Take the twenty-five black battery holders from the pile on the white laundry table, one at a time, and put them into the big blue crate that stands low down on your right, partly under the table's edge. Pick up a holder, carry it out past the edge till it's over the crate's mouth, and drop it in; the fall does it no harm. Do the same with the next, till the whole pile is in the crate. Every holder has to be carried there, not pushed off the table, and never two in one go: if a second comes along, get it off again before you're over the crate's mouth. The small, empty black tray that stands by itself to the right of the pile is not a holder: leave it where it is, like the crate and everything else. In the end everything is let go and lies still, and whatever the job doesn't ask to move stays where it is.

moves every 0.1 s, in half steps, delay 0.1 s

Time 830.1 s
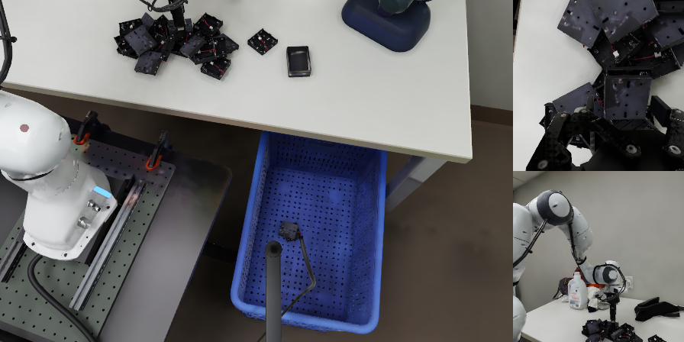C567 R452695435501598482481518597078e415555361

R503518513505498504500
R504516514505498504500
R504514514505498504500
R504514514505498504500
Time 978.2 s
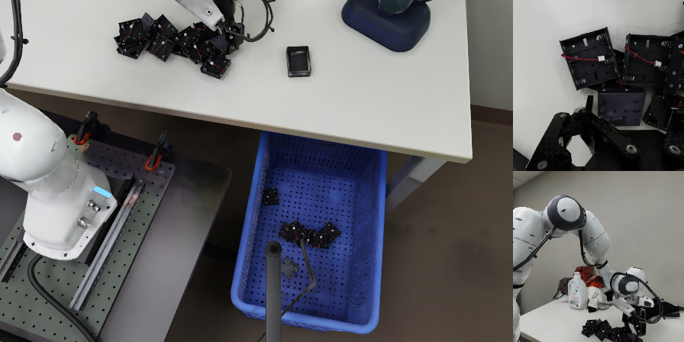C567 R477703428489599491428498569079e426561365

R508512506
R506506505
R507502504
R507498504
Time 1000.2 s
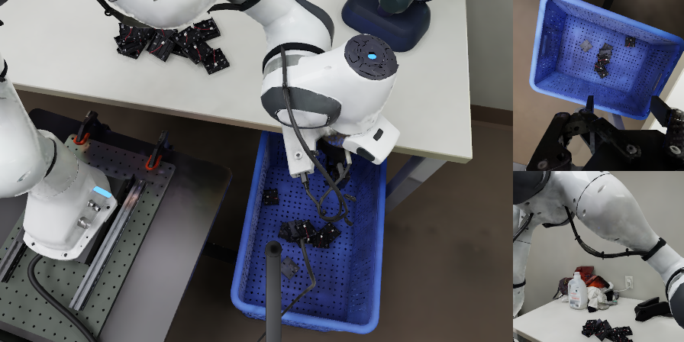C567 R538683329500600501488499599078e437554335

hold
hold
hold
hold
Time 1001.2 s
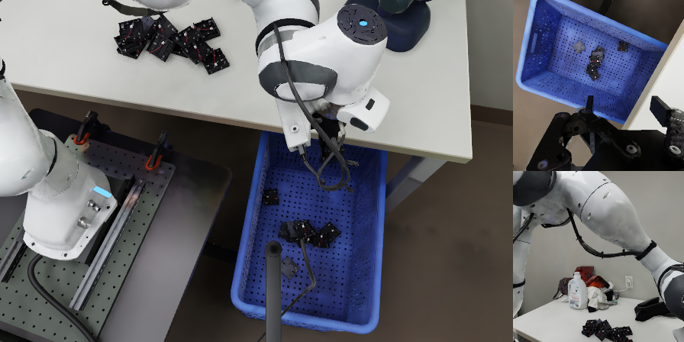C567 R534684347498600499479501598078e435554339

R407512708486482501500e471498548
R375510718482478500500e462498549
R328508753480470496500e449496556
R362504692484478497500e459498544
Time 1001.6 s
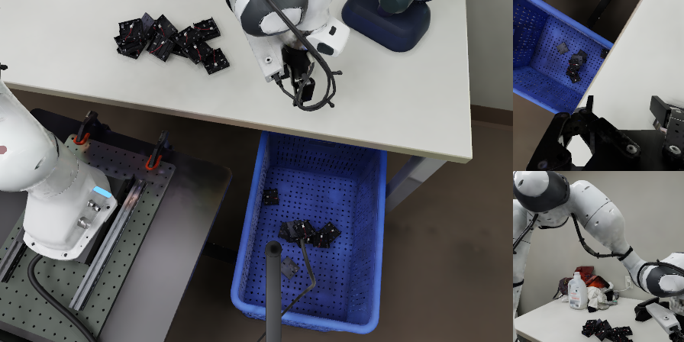C567 R518686383497600492465506593078e430554347

R338504688485478493500e452498543
R320502668483476489500e448496538
R292500668484472484500e440496536
R338500621489482485500e453496526
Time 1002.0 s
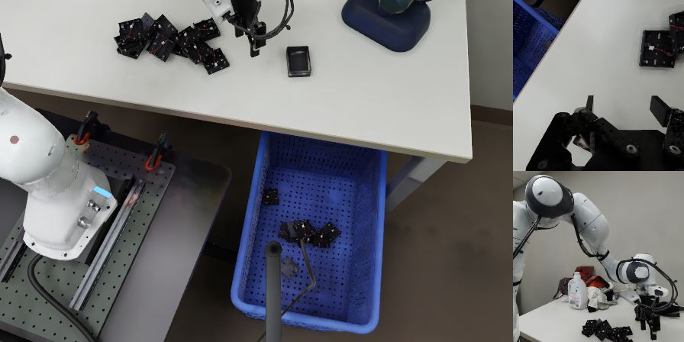C567 R488686419503599484449515585078e422554354

R340500604491482485500e454496522
R358498578494484485500e458498517
R369498565494486485500e463498514
R397498547496492489500e470498511
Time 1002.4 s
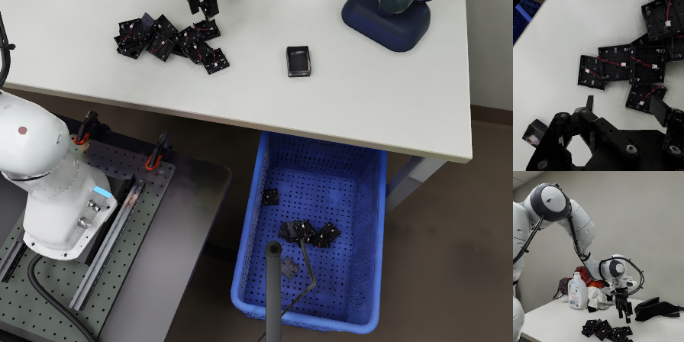C567 R465686434510598483441520578078e416553357

R440500523496498492500e482500506
R481502505497502495500
R502502494498504496500
R506504492498504496500
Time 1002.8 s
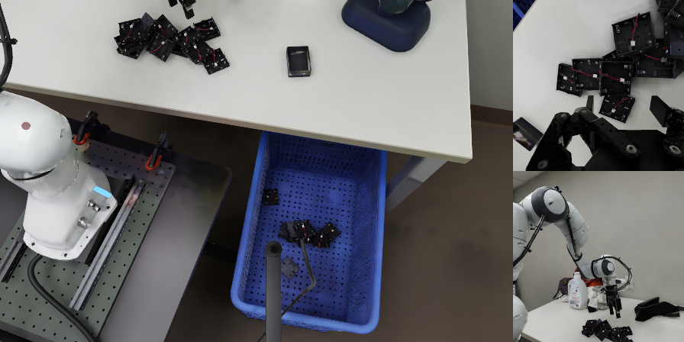C567 R454685439514597482438522575078e412553358

R505504494498504496500
R505504494498504496500
R504504495
R503502497
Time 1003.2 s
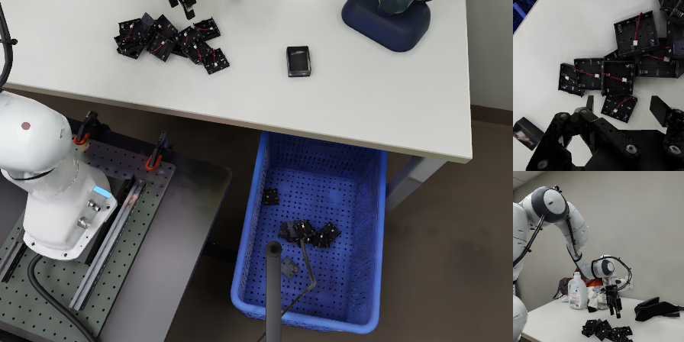C567 R455685438515597482439524576078e412553358

hold
hold
hold
hold
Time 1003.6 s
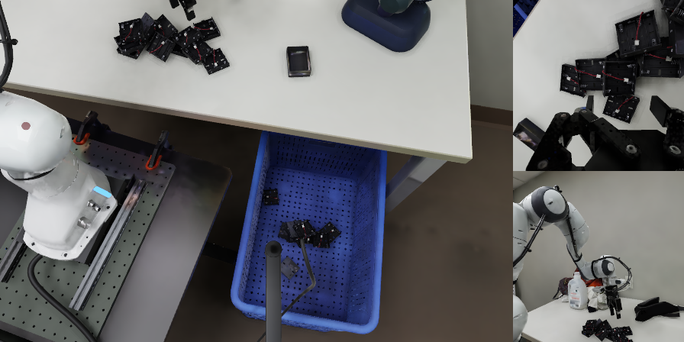C567 R455685438515597481440524576078e412553358

R520516514508510506500
R540532527515520510500
R558548540523528513500
R569562552527530517500
R563578552527530517500
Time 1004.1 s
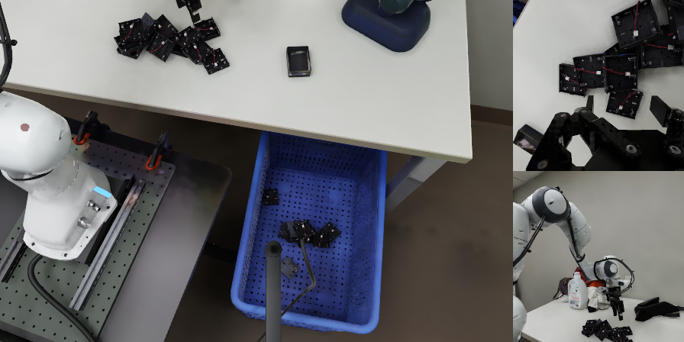C567 R460688439510598486447518583078e415554359

R553582552527526517500
R537572546523518513500
R522566539515510510500
R510556535511502506500
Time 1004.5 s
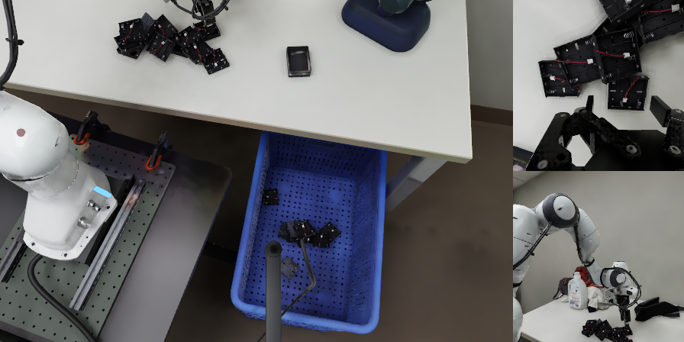C567 R467697442503600495459505591078e420558364

R506548531509498505500
R503542528509498505500
R505538525507498504500
R508534522507498504500
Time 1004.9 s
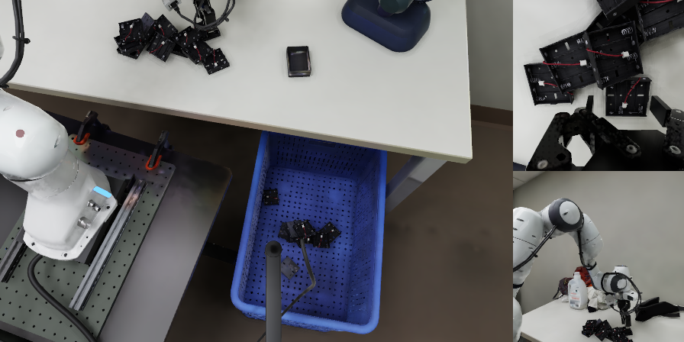C567 R467703443502600497461503592078e422561367

R509528523507498504500
R509528523507498504500
R508528522507496504500
R508530522506496502500
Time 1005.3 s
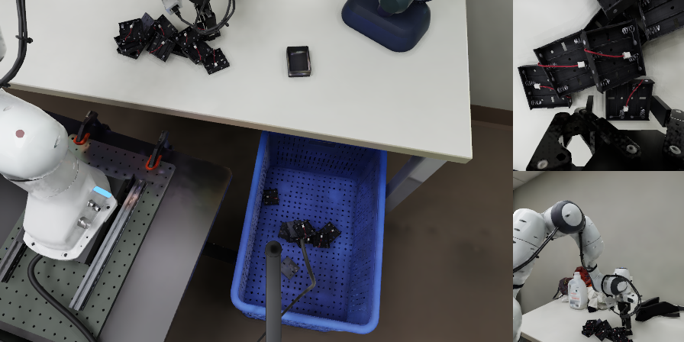C567 R467706443501600497462503592078e423562369

R508526522506496502500
R508520522506496502500
R508516522506496502500
R508516522506496502500
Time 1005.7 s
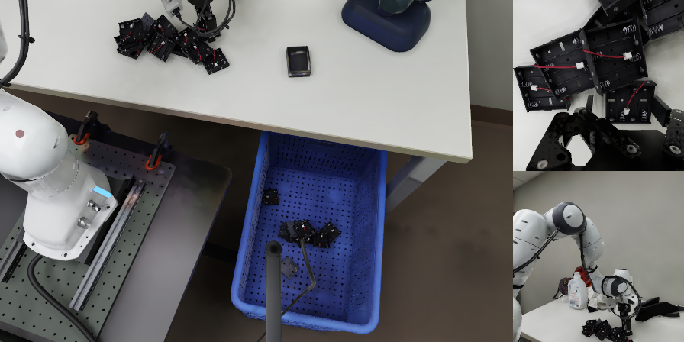C567 R467707444501600497461503592078e424563370

R508516522506496502500
R508516522506496502500
R506514518505498504500
R505512512
R503506505
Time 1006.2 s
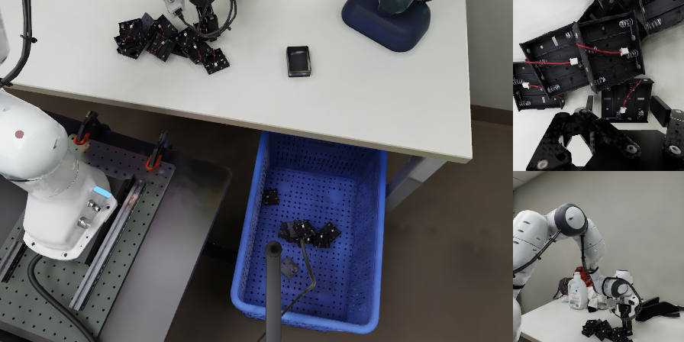C567 R468709446500600500460501592078e425564371

hold
R497494500
R496492499
R497494497
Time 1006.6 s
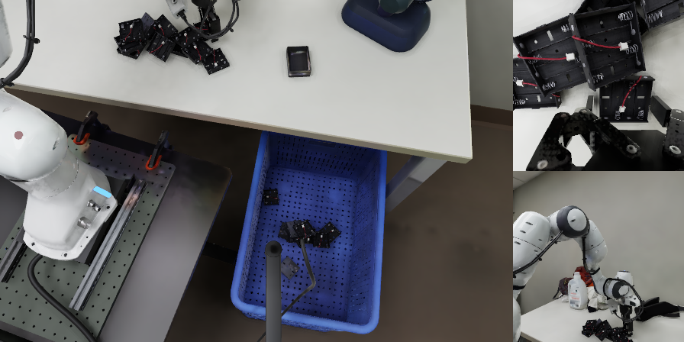C567 R468710447500600500460500592078e426565372

R498494496
R498494496
R498494496
R498494496
R498494496
R498494496
R497496495
R498498493
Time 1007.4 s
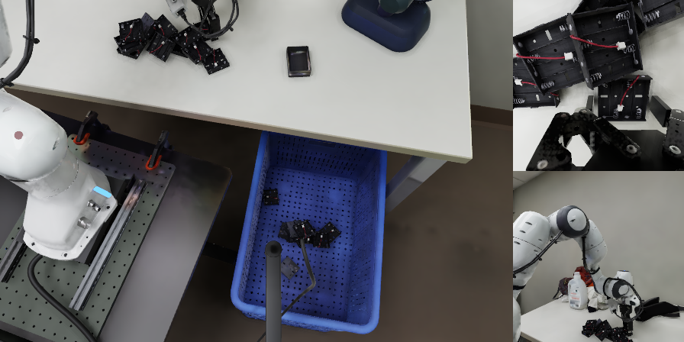C567 R468709447500600500460500592078e425565372

R496500492
R496500492
R498500493
R498500496
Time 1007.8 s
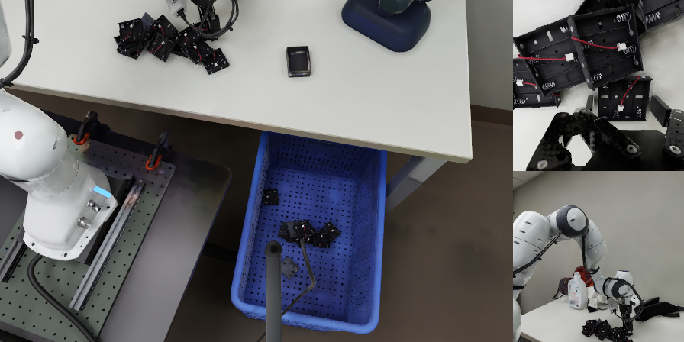C567 R468709447500600500460500592078e425565371

hold
hold
hold
hold
R500500500500500500460
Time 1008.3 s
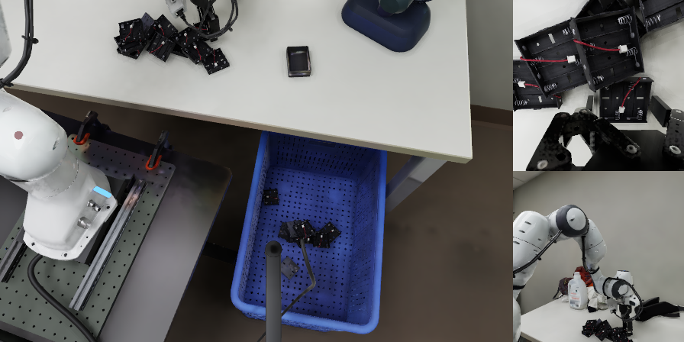C567 R468709446500600500460500592078e425565371

R500500500500500500460
R500500500500500500460
R500500500500500500460
R500500500500500500460
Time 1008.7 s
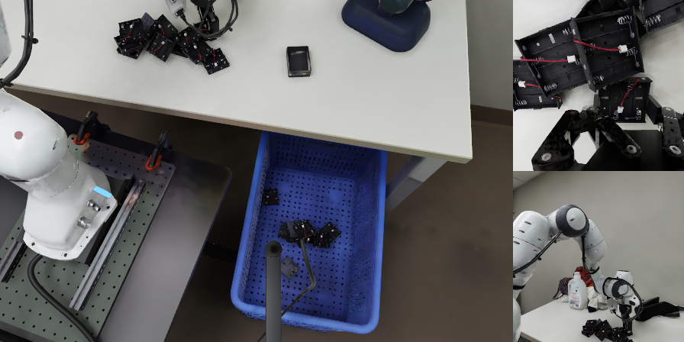C567 R468709446500600500460500592063e425564371

R500500500500500500460
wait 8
R500474500
R500448500
R502424501
R500408500
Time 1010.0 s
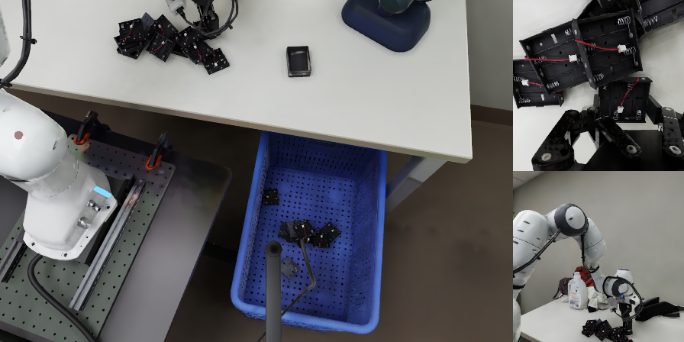C567 R468706446499600500460500592063e424563370

R500412500
R498420499
R498450496
R498476496
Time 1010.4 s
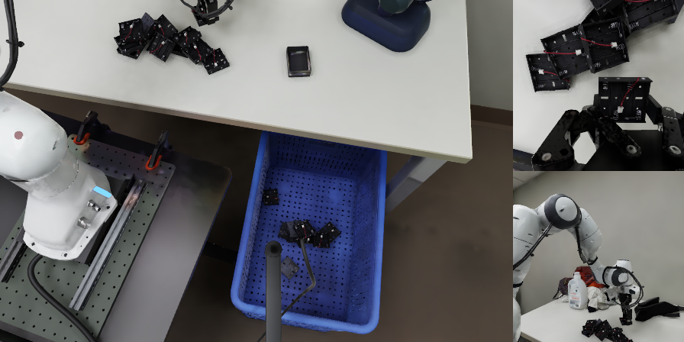C567 R468693447499600500460500592063e421558364

R498494496
R498504499
R500504500
R502504501
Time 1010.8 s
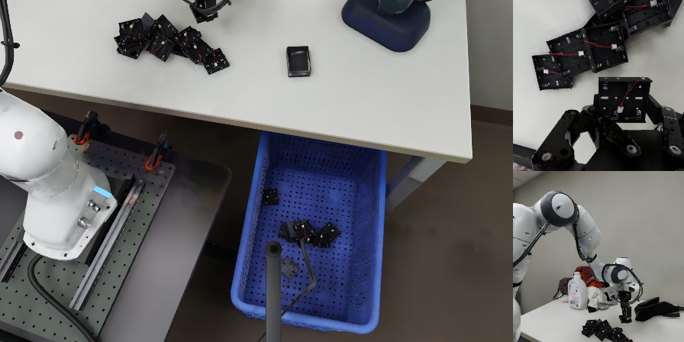C567 R468691446499600500460500592063e420557362

R502502504
R502502504
R503502503
R505502504
R505502504
R505502504
R505502504
R503502503
R503502503
R503502503
R502502504
R502502504
R502502504
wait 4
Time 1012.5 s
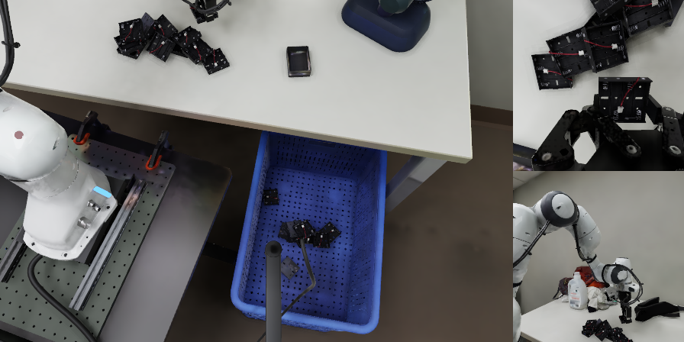C567 R468691446500600500460500592063e420557362

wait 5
R533498478498510499490e507498495
R620496414498532499490e525498479
R731492314497564500490e551496457
R705492329499556502490e547496458
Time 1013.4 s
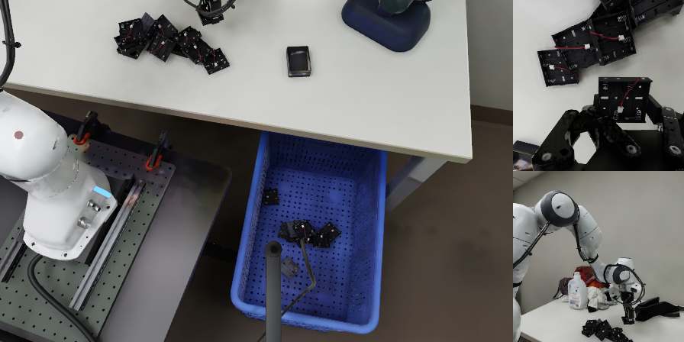C567 R476691441501600499468501595063e422557361

R751484235500576503490e561494436
R654486313501552506490e538494451
R677476218503574505490e543490429
R607480298505552507490e526490446
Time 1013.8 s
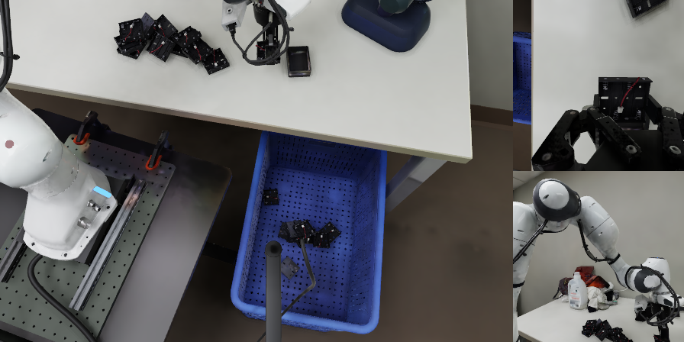C567 R516690402503600497508503600063e431557353

R624470198505574507490e531488422
R571474284506552508490e517488439
R568466216509566505490e517486423
R544462207510568503490e509484420
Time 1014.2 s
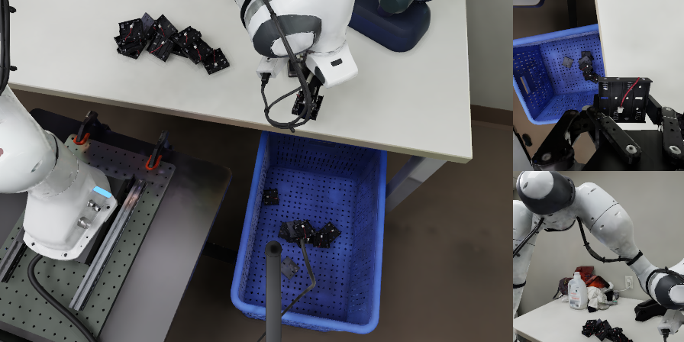C567 R534688365502600495538503592063e436557346

R519468285510550503490e502486437
R499472341512536505490e496486448
R484480440512516505490e489488470
R481488495512506505490
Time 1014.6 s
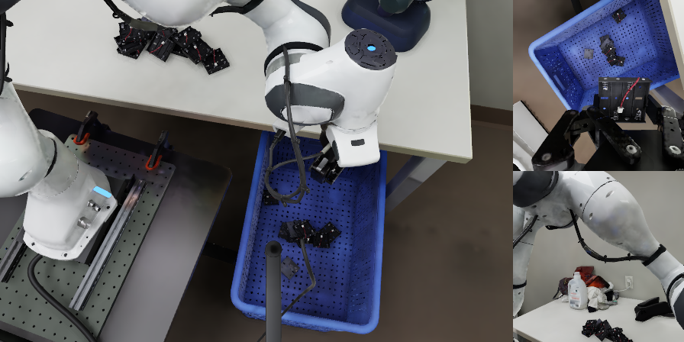C567 R540685328502600495562502578063e439556337

R482492516510500503490
R482492519509498505490
R482492516509498505490
R483492514509498505490
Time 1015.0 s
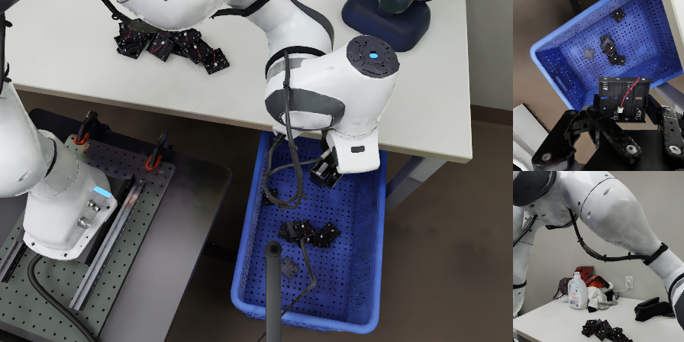C567 R540684327501600496564502577063e439556337

R485492511507498504490
R489492507504498501490
R493494502
R494498501
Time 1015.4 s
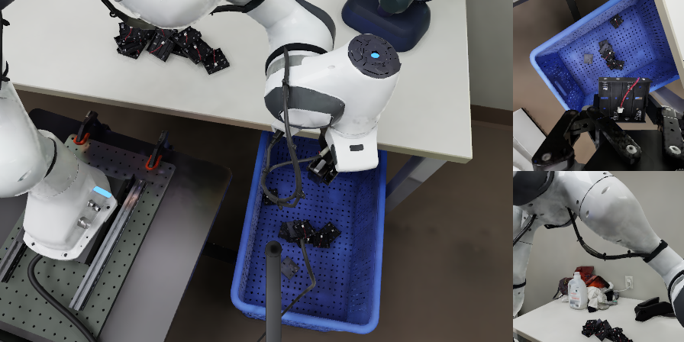C567 R539683328500600499564501577063e438555336

R494502498
R494504498
R497504497
hold
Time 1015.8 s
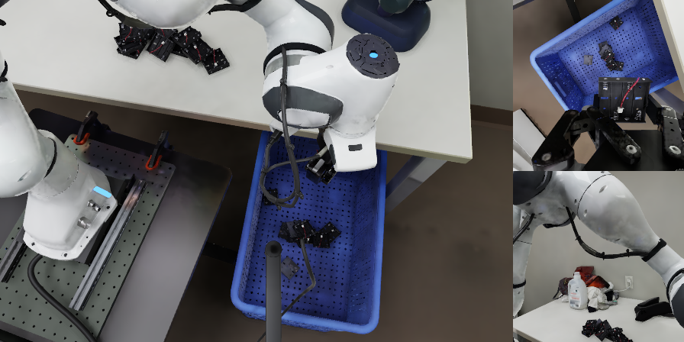C567 R538683329500600500564501577063e437555336

R504500498
R504500498
R504500498
R504500498
R504500498
R504500498
R504500498
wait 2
